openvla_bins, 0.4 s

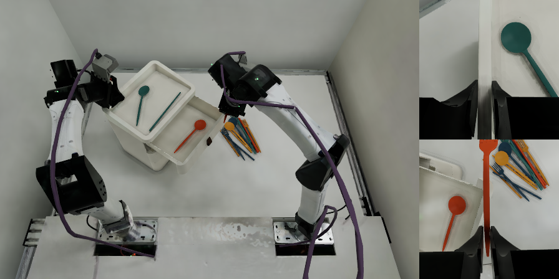R 58 -93 835, -3 -7 100, 95 32 5, 6. L -306 -151 887, 47 -34 81, 83 48 -28, 16. Camera 964, 2 -50 -87

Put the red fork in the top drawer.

85 141 117 129 111 154 0 128 128 128 128 128 128 0
